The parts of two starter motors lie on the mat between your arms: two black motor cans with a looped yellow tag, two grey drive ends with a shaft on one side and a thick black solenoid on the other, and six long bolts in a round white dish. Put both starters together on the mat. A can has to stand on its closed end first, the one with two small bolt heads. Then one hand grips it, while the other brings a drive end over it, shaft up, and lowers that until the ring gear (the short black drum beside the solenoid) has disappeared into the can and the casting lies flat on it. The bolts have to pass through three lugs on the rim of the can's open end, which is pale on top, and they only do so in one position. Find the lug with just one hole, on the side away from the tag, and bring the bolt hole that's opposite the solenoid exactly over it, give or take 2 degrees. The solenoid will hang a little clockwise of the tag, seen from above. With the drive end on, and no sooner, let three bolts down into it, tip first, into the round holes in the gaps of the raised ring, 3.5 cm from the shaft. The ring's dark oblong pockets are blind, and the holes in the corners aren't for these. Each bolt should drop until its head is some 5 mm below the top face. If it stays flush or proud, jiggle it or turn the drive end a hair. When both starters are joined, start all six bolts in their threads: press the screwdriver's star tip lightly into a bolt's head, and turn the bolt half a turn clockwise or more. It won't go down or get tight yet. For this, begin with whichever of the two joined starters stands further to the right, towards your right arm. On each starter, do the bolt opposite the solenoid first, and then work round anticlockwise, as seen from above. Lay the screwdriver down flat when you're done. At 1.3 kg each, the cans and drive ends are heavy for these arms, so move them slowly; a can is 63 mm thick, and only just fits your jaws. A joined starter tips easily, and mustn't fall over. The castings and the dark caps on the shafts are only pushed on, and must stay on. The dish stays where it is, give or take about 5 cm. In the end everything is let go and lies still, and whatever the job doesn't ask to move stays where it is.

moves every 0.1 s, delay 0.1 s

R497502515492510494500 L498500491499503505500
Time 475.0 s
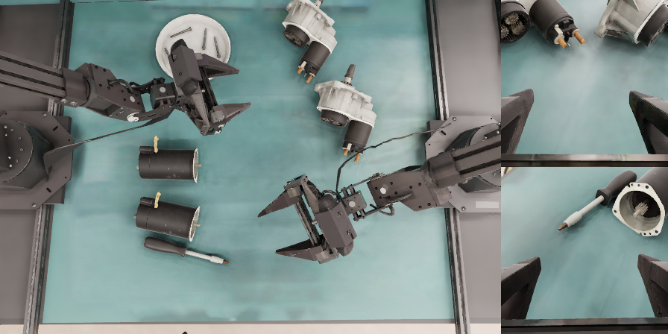C579 R509674253415541467457482588070 L501678327587537531536494407069

R495504531483519488500 L497500483497506511500
R494504547476529483494 L492496469496510518500
R493500557474534482494 L489493459495513523500
R495496565477535481488 L488491452495515526500
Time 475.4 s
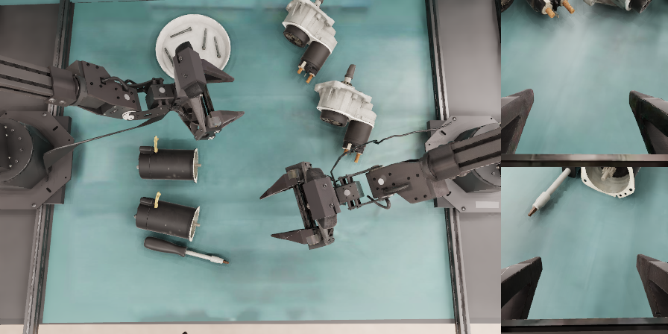C579 R509678265416551479479506598067 L497681321581554524531495405069

R496493570481534481491 L487491451496515527500
R500488575492526480486 L488490451496515529500
R503483576500518479490 L489489452497514530500
R511478575502511480488 L488487450498513531500
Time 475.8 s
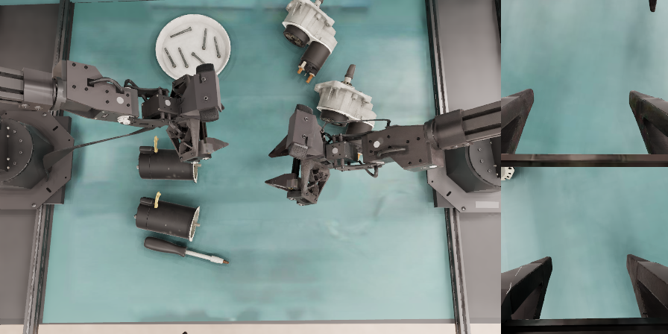C579 R509680290429570498520523595051 L490682305558581508515498401069

R517475574502508480492 L486486449499513533500
R523473569491516484490 L483487444502513535500
R527472567483524487494 L479489442504513537500
R528475556475530491493 L479490441506513539500
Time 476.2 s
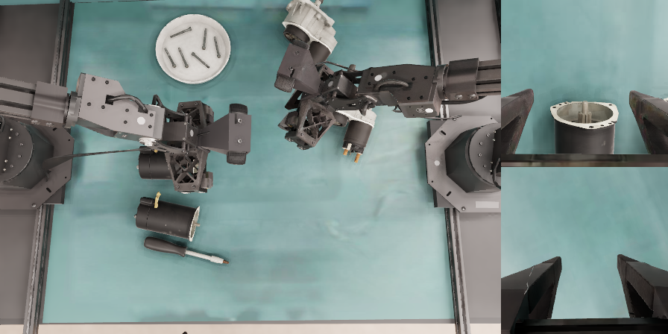C579 R517677315451587505541518590038 L482680288520598502500502400069

R527478547472534493495 L481489443506512540500
R527481537470536494500 L483488450506510537500
R526483530470536494500 L483488455505509535500
R529487525470536492500 L483493465504507527500
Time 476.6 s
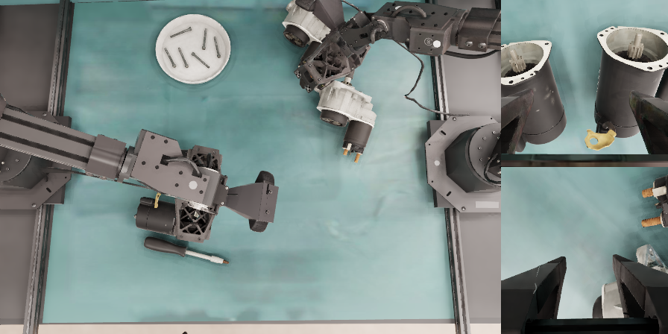C579 R530674332462592492576536555033 L473678270473596509485505401069

R532489522470535489500 L482498472503506520500
R536493517469533486500 L484504484501503509500
R538493514469531484500 L486508492499501501500
R538497508469529482500 L492505497
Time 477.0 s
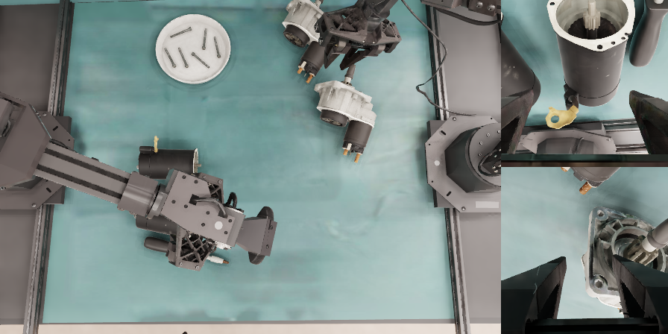C579 R544673339470591473595532502033 L467679263453587514477503403069

R537501503470527481500 L496498497
R520512496480517487500 L498492497
R504522490490507494500 L499491497
R496517490496501499500 L499491497
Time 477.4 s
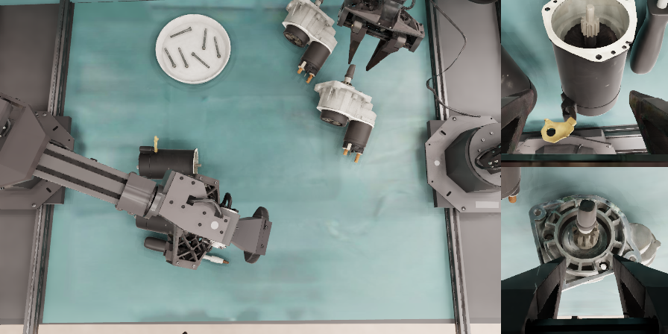C579 R557677339477586454594508468033 L466682263453587514477503403069

R496508493 L499491497
R497500497 L499492497
R498499497 L499496498
R498499497 L500498498
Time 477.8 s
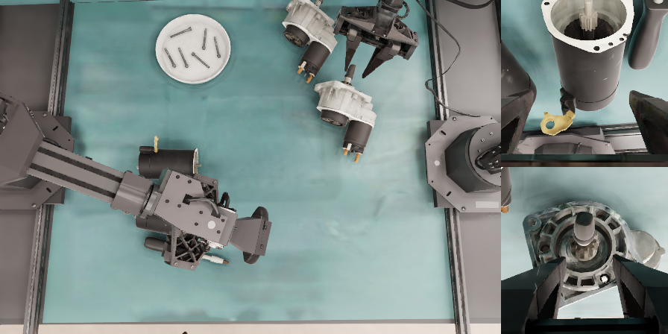C579 R556681338477585452594507466033 L466680263454588513478503403069

R498498498
R499499498
R499499499
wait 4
L495509500500500499500
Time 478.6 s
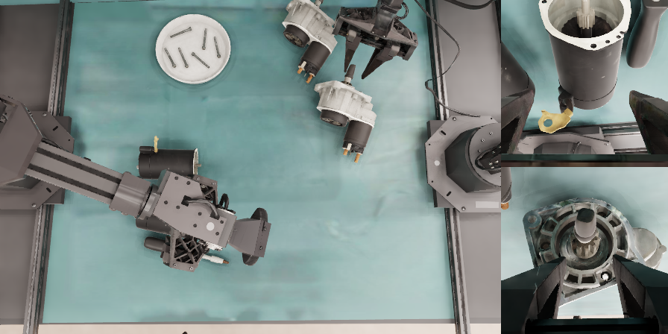C579 R556680337477584452594507467033 L465680262454588513478503403069

L490519500500499498500
L485529500500498498500
L483533501499499498500
L484532502
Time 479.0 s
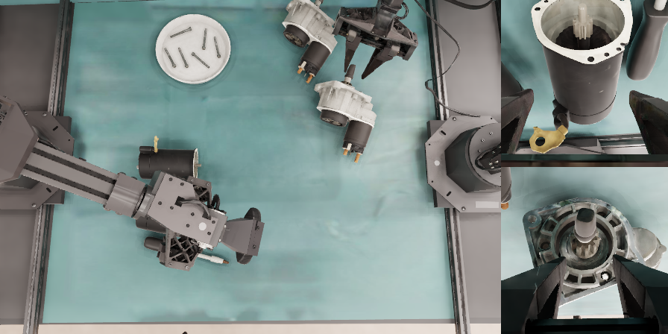C579 R556680337477584452594507467033 L463686262457589512479503402069

L485530503
L488524503
L490520502
L492515501
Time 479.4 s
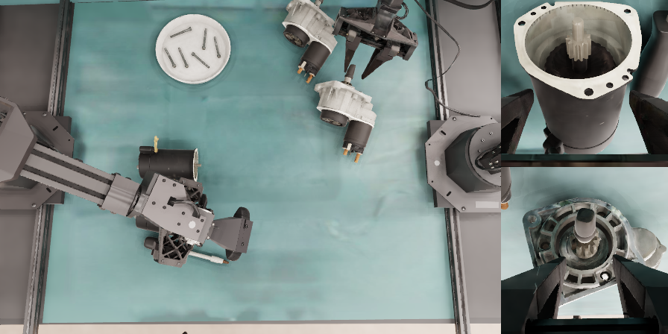C579 R556680337477584452594507467033 L459694263459590511479503402069

L494511501
L494509501
L495508502
L495508502501500503500
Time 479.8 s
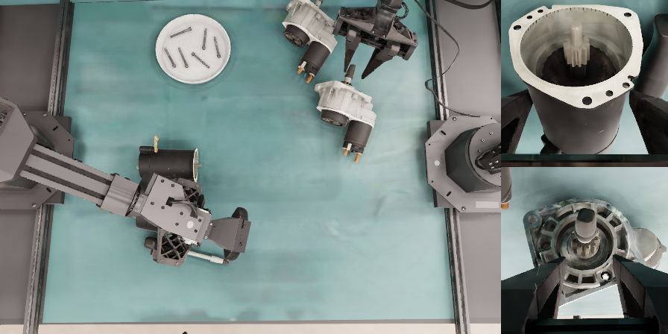C579 R556680337477584452594507467033 L459695263460591511479503402069

L495507502
L496506502501500502460
L497504501501500501460
L498502500500500501460
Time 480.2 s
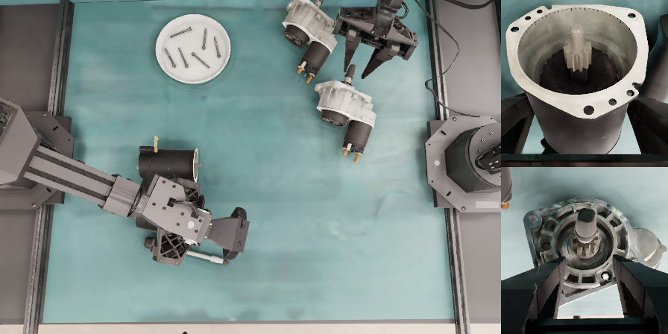C579 R556680337477584452594507467033 L458696263458590512479503402061

L498502500500500501460
L498502501500500501460
L498502500
L499502500
L499492500
L498483501
L499472500
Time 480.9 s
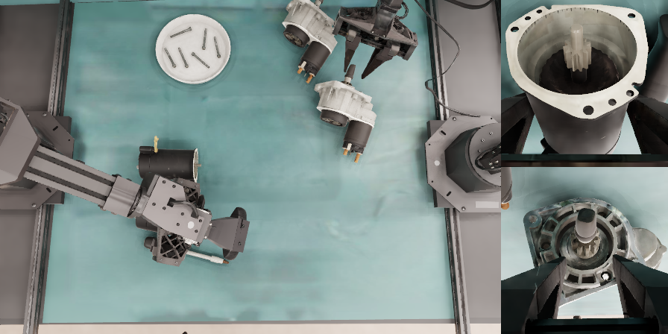C579 R556680337477584452594507467033 L457696263457590512479503402061

L501462500
L514458499494503493490
L526457498489506486490
L537464499484508481490
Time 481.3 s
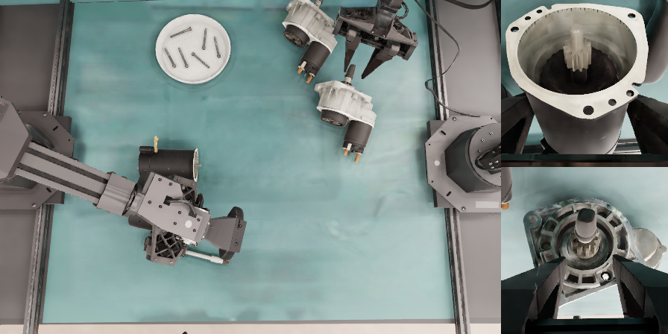C579 R556680337477584452594507467033 L456691263455589512476501403061

L544470503482508479490
L549474505481508478490
L551475505481508477490
L553473504480508476490
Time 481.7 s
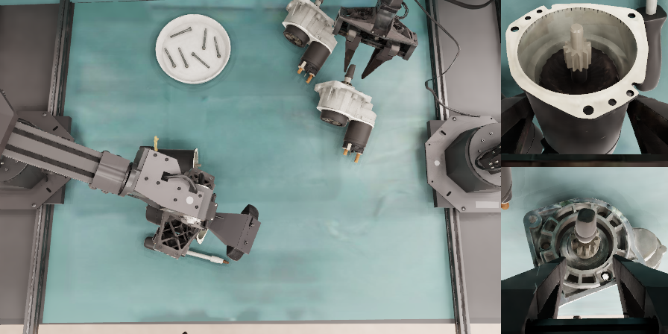C579 R556680337477584452594507467033 L467688264471596498463487408061

L554471503479508476490
L555468502478507476490
L556468503478505476490
L557469503479504475490
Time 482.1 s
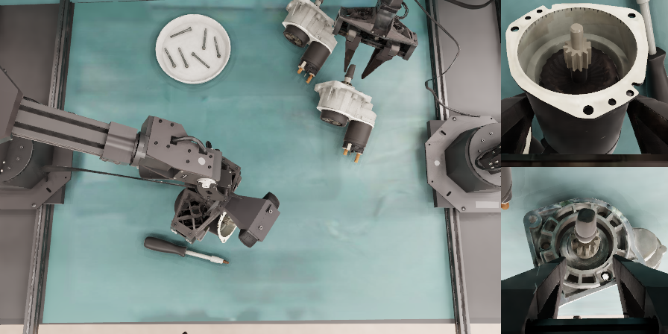C579 R556680337477584452594507467033 L482686264489597477448475418061

L557472503481504475490
L558474504484503473490
L559472505485502471490
L559471505487502470490
